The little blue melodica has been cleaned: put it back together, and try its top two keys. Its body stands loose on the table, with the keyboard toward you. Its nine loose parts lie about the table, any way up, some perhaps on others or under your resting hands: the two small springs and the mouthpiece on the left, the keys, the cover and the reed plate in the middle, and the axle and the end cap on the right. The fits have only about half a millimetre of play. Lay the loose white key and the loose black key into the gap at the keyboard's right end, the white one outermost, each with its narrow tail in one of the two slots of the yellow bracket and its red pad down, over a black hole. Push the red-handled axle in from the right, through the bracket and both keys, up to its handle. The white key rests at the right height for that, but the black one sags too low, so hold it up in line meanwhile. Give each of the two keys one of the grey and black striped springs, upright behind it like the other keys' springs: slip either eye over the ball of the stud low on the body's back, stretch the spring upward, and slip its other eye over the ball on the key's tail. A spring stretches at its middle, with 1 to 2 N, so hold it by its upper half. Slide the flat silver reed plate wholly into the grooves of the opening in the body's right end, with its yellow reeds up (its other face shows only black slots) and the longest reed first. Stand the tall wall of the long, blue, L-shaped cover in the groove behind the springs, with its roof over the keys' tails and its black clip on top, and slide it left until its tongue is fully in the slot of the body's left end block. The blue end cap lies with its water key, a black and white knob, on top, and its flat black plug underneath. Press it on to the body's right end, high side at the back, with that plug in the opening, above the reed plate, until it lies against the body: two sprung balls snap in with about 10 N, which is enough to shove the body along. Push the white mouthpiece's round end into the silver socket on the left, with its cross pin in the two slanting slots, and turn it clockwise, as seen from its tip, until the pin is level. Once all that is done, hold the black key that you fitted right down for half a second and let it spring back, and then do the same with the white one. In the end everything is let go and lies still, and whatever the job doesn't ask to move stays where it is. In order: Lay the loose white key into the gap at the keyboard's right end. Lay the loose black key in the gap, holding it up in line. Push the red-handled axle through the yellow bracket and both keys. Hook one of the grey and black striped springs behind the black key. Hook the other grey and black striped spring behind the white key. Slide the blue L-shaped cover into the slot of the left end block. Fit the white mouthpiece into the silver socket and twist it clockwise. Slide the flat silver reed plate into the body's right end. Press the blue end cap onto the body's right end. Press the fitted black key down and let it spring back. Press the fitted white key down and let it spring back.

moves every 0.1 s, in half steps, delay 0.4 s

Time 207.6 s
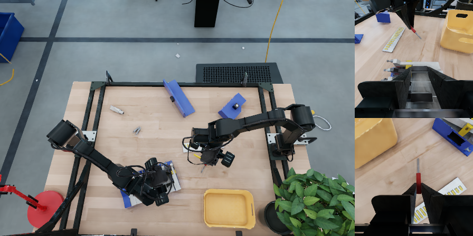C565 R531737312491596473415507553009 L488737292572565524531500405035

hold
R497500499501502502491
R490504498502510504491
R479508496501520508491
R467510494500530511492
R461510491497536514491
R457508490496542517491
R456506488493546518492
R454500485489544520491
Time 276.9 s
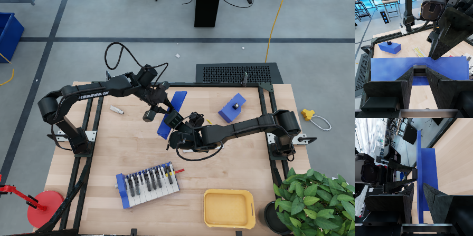C565 R491703347451545574552584483021 L490707358575560471461505408026

R504496494
R507494486
R508492483
R507490486
R508492488
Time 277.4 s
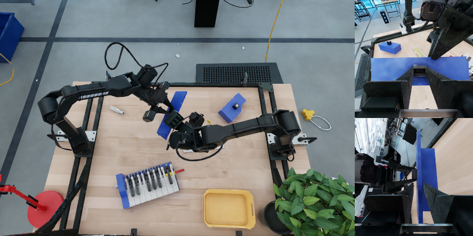C565 R492703346451545574552584483021 L490707358575560471461505408026

R507492491
R505494491
R505494491500500500534
R503496492500500500534
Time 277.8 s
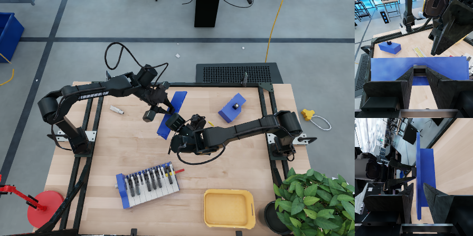C565 R493702343451546574553583484021 L490707358575560471461505408026

R504494494500500500522
R504494494
R506496493
R504494494
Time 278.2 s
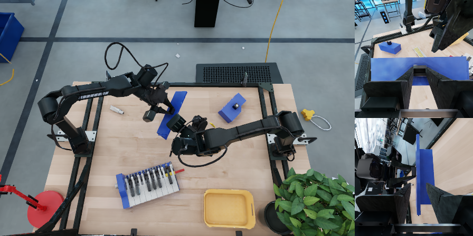C565 R494701342451546574553583484051 L490707358575560471461505408026

R504496494
R504496494
R504496494
R504494494
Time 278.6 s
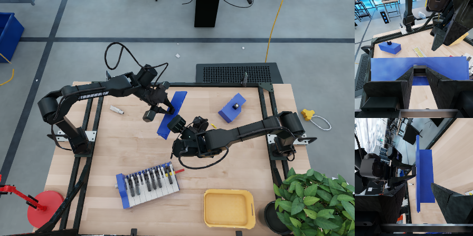C565 R495700340451546574553583484054 L490707358575560471461505408026

R504496494
R504496494
R504494494
R500496496
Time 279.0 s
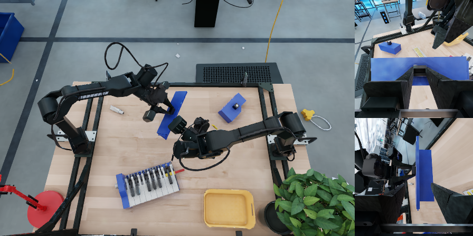C565 R496699339451546574553583484054 L490707358575560471461505408026

hold
hold
hold
hold
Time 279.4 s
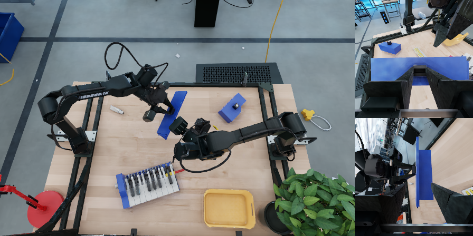C565 R496699338451546574553583484054 L490707358575560471461505408026

L475502482503506503490
L451500467507512506490
L441502458508516508490
L445508452509518511490
L448510450511520511490
L453512451511520511490
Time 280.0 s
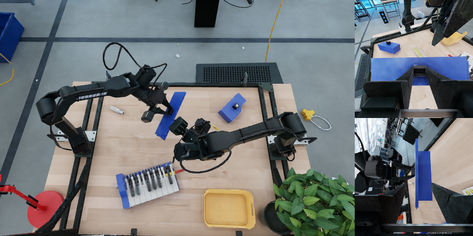C565 R496699338451546574553583484054 L486707355572562470457506410026

L454514448511520511490
L456514443514520512490
L463514449511518511490
L467518449511520511490
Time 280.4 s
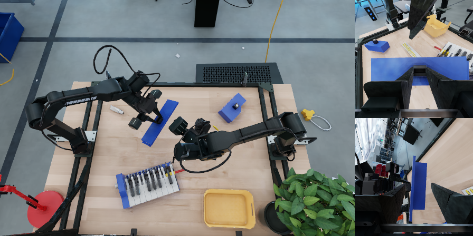C565 R496699338451546574553583484054 L475708345563569465445509417026

L469520444512522512490
L474518450511520511490
L479518450511520511490
L481524441514522512490
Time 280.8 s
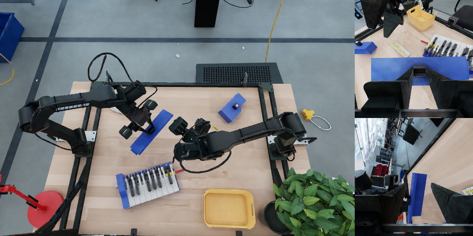C565 R496699338451546574553583484054 L467710334554576463434510426026

L486520452511518511490
L492522451511518511490
L495528443512522512490
L497524451510520509490
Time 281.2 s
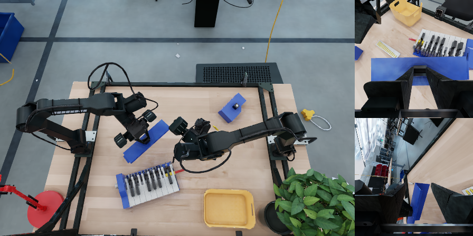C565 R496699338451546574553583484054 L463714323541583462422511439026

L503524455510518509490
L507526449511520511490
L507526449511518511490
L512524462508514509490
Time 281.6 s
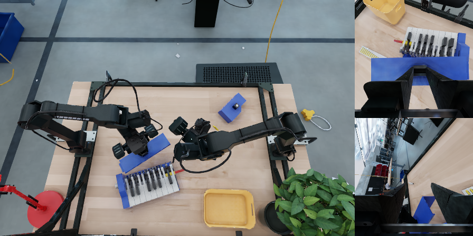C565 R496699338451546574553583484054 L461718312530588463413509451026

L515520474507510506490
L515516478506508504490
L512512482503506503490
L511510485503506503490
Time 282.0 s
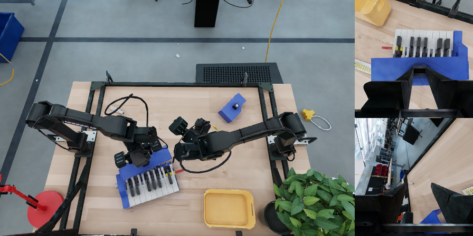C565 R496699338451546574553583484054 L463723303520592466408506462026

L508508488503504503490
L507506491503504501490
L503506492501504502490
L504506494502504504490
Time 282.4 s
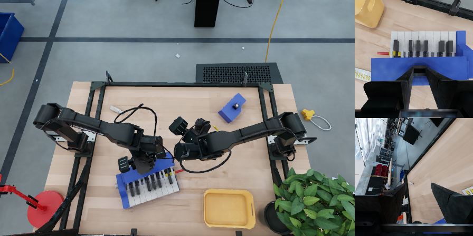C565 R496699338451546574553583484054 L466726300516593468406504467026

L505504491
L505508491503502501490
L505506496
hold
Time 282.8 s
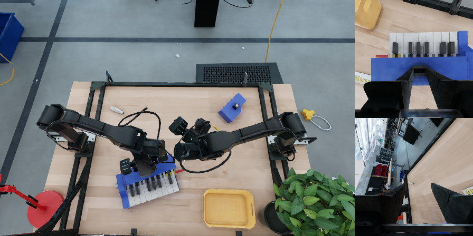C565 R496699338451546574553583484054 L467727298514594469405504469026

hold
hold
hold
hold
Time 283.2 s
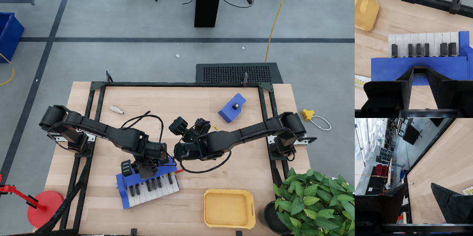C565 R496699338451546574553583484054 L467728297513594470404504471026

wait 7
L498502496500502500490
L498504494
L496506495
L497508497
L498508496
L499508498
L499506498
L500508500
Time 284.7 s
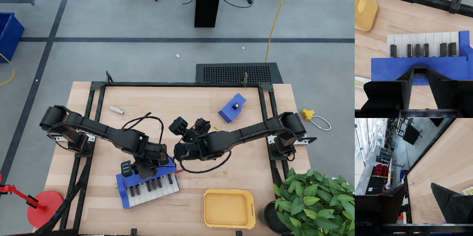C565 R496699338451546574553583484054 L467729296513594470404504471026

L501508502501500502490
L501510502500500504490
L503508501498502505490
L503508503498500505490
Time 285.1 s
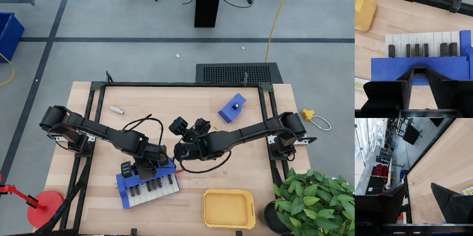C565 R496699338451546574553583484054 L467730296513594469404504471026

L503506501
L500502500
hold
hold
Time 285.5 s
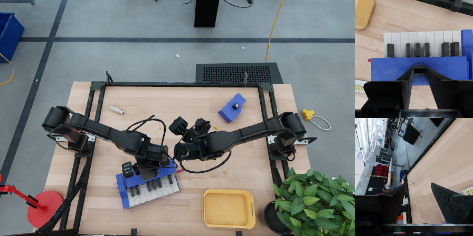C565 R496699338451546574553583484054 L467732296510594468404500471026

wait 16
L497500499
L496500500
L493502499
L493500499
L493500499
L493502499
